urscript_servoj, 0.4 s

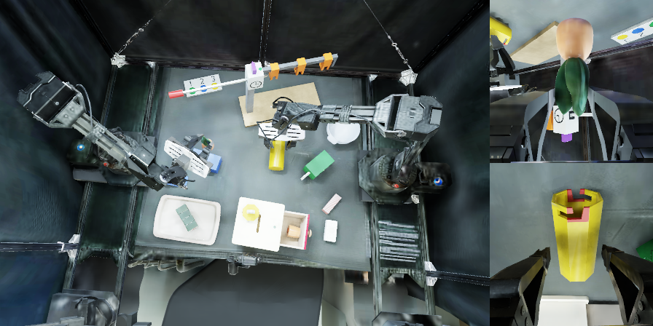R joints -16 15 13 7 60 74, 71 -74 66, -11 1 -99, -3 -100 0, 56. L joints -31 -11 40 57 76 66, 29 161 201, 73 -37 -58, 48 87 4, 30. Camera -275 21 1054, 27 2 -96, 7 -100 0
servoj([-0.2711, 0.2700, 0.2336, 0.1261, 1.0558, 1.2913]) # right
rq_move(36) # right
servoj([-0.5433, -0.1994, 0.7044, 0.9903, 1.3297, 1.1487]) # left
rq_move(137) # left

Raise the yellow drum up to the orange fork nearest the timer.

servoj([-0.2732, 0.2786, 0.2510, 0.1342, 1.0414, 1.2832]) # right
rq_move(1) # right
rq_move(255) # left
